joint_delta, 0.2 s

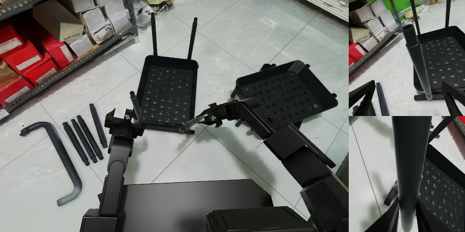R joints -38 24 48 -67 30 58 -26, 460 -78 222, 7 76 -65, 87 27 41, 24. L joints -3 -13 -5 105 -5 -2 -31, 452 228 313, 94 -1 -34, -13 -94 -31, 99. Camera 131 85 951, 43 -6 -90, -6 -100 4

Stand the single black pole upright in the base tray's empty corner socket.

R533480430518431506537476 L502500500502501499497499
